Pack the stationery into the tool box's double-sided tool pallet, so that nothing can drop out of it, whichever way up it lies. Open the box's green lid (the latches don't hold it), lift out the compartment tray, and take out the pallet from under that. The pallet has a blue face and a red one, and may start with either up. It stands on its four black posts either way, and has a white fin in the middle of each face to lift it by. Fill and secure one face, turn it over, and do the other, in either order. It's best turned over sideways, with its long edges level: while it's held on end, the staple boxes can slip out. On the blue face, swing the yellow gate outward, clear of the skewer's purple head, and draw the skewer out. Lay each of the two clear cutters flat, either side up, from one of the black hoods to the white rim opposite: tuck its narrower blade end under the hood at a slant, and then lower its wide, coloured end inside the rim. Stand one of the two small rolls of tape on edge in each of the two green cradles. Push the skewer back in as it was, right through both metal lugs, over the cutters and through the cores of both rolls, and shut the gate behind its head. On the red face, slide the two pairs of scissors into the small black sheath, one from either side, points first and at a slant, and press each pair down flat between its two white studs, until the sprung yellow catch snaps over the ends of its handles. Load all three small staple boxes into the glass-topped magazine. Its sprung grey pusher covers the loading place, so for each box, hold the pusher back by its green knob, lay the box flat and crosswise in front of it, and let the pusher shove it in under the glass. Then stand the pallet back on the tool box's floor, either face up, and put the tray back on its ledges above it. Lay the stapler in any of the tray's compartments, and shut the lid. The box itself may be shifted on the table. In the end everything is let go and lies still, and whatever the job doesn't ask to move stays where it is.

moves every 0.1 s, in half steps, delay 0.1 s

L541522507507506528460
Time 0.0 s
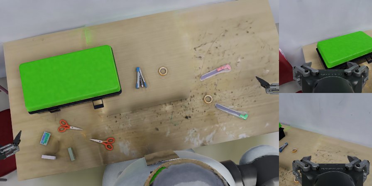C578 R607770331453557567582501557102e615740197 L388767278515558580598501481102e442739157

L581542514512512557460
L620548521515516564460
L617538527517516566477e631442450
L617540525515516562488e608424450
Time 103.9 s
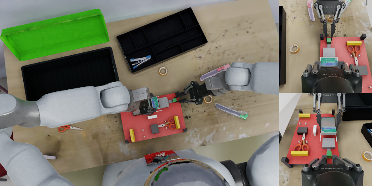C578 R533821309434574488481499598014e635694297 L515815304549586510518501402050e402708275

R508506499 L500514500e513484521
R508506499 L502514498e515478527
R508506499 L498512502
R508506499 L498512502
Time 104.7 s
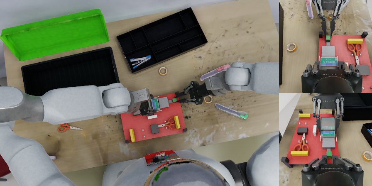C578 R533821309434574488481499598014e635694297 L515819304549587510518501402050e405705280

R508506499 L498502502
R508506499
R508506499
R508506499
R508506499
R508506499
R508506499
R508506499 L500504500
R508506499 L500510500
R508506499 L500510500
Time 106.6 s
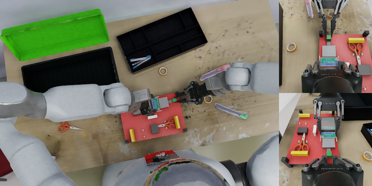C578 R533821309434574488481499598014e635694297 L515821304549587510518501402050e408703283

R508506499 L500500500500500500508
R508506499 Le510482514
R508506499 L492458497e491456506
R508506499 L485416493500498500500
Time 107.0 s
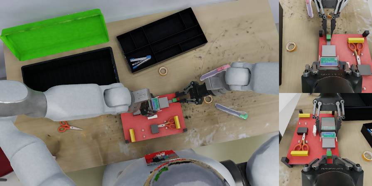C578 R533821309434574488481499598014e635694297 L515820304548587509518501402058e407701282

R498506498 L454436473500484498500
R487506496 L427474452500474498500
R477506494 L406502432498470500500
R475506493 L414502434498470498500
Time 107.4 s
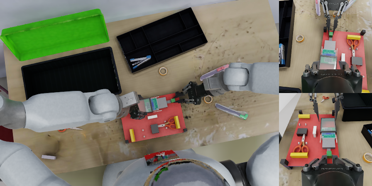C578 R531821308434574488481499598014e634695298 L502811300546587517532502405058e395694272

R475506493 L416502436498470498500
R477506494 L414504438498470498500e443486398
R489506496 L413502440498470498500
R498506498 L411504441498470500500
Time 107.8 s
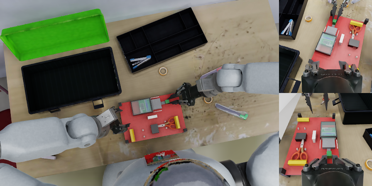C578 R525821307434574488481499598014e632696301 L483812289542587527552502415058e382692251

R504506499 L413504444498470500500
R504506499 L413504442498470498500
R504506499 L411504443500468498500e482478363
R504506499 L409506443500468500500e491474366
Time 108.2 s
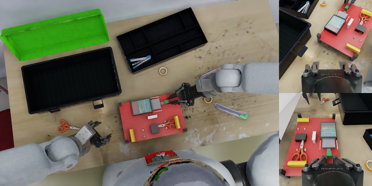C578 R525821307434574488481499598014e631696301 L466812279536587535567502426058e376688230

R504506499 L410504445498470500500
R504506499 L410504449500470498500
R504506499 L406506447500468500500
R504506499 L403510442498468502500
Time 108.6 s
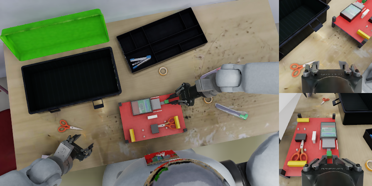C578 R525821307434574488481499598014e631696301 L445813268526586543584501445058e376680203

R504506499 L406506447498470500500
R504506499 L404508446500470500500
R504506499 L402508446500468500500e517460460
R504506499 L403510442498468500500e514460476
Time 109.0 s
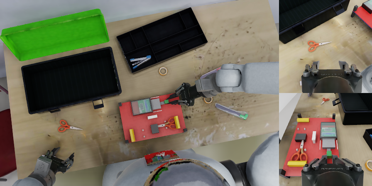C578 R525821307434574488481499598014e631696301 L426815257517586547594501465058e380673188

R504506499 L411506454500474502500
R504506499 L420506457500478502500
R504506499 L446504470500484500500
R504506499 L461504477498488500500
